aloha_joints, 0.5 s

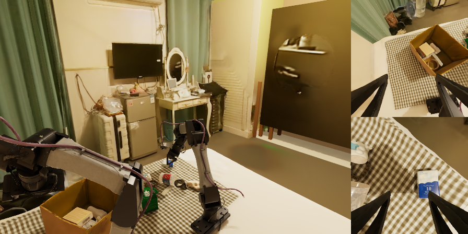R joints -28 128 102 -53 -26 -61, 451 -392 74, 36 29 -89, 58 -81 -3, 72. L joints 45 73 100 -88 30 54, 230 340 361, 65 -6 -76, -25 -96 -13, 89. Camera -439 409 772, 68 -66 -32, -69 -72 0
[0.782, 1.278, 1.737, -1.533, 0.524, 0.946, 1.00, -0.496, 2.234, 1.785, -0.925, -0.447, -1.068, 0.80]

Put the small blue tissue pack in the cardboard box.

[0.782, 1.278, 1.737, -1.533, 0.524, 0.946, 1.00, -0.562, 2.359, 1.941, -0.958, -0.547, -1.175, 0.81]
